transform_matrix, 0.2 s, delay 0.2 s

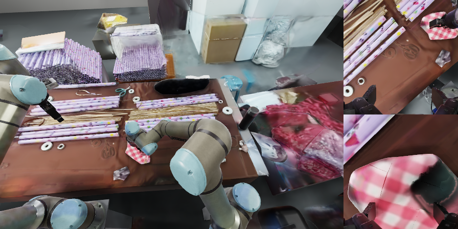R 378 164 22, 12 14 -98, -62 -76 -18, 88. L 371 447 424, 0 0 -100, -68 -73 0, 87. Camera -86 -55 955, 62 -4 -79, -9 -100 -1
right matrix: 0.771 -0.625 0.123 0.378 -0.637 -0.759 0.137 0.164 0.008 -0.184 -0.983 0.022; gripper: 0.088
left matrix: 0.729 -0.684 0.003 0.371 -0.684 -0.729 0.003 0.447 0.000 -0.004 -1.000 0.424; gripper: 0.087

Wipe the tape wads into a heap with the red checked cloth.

right matrix: 0.772 -0.624 0.119 0.376 -0.635 -0.761 0.134 0.276 0.006 -0.179 -0.984 0.019
left matrix: 0.729 -0.684 0.002 0.371 -0.684 -0.729 0.004 0.447 -0.002 -0.004 -1.000 0.424
